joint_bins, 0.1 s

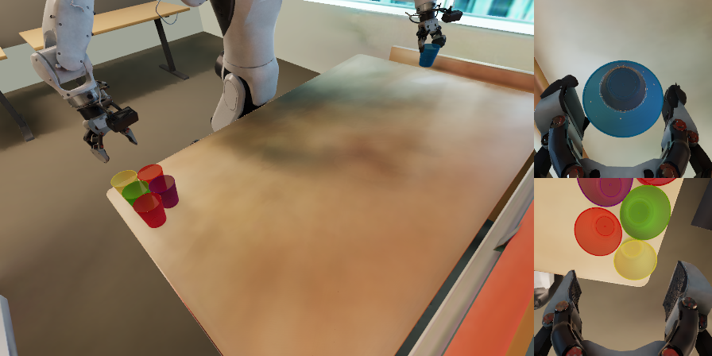R joints -98 35 30 -80 6 -41 -4, 217 -682 174, 29 6 -96, 23 -97 1, 90. L joints -9 -23 38 -53 -3 -36 -23, 491 574 150, 46 -18 -87, -35 -94 1, 81. Camera 985 -779 616, -59 46 -67, 67 74 -8

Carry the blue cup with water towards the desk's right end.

129 137 129 117 143 135 135 192 127 128 128 128 128 128 128 156
